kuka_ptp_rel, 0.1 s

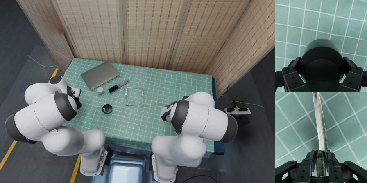R joints -13 -5 -3 -174 -2 169 70, 285 -328 44, 0 0 -100, -77 64 0, 18. L joints 16 -8 18 -161 5 153 73, 319 449 108, 1 0 -100, -100 -1 -1, 67. Camera -137 -45 1171, 49 2 -87, 8 -100 2

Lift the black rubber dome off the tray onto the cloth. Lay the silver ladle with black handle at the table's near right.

R: PTP_REL {A1 -0.02, A2 0.70, A3 -0.05, A4 0.10, A5 0.15, A6 0.62, A7 -0.22}
R: GRIP(0.4)
L: PTP_REL {A1 0.07, A2 0.11, A3 0.20, A4 0.22, A5 -0.02, A6 -0.11, A7 0.29}
L: GRIP(27.7)
